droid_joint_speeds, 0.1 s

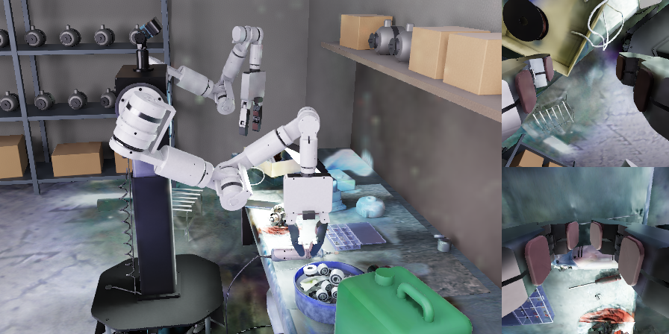R joints 151 -104 -74 -68 154 -123 -94, 526 -377 60, 2 -1 -100, -99 16 -2, 27. L joints -150 -73 113 -105 -69 148 -22, 443 440 259, -8 -2 -100, -65 -76 7, 102. Camera 134 -1829 914, 13 93 -34, 99 -14 0

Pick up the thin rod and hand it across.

[-0.14, -0.06, -0.10, -0.18, 0.04, -0.06, -0.46, 0.75, 0.00, 0.00, 0.00, 0.00, 0.00, 0.00, 0.00, 0.00]
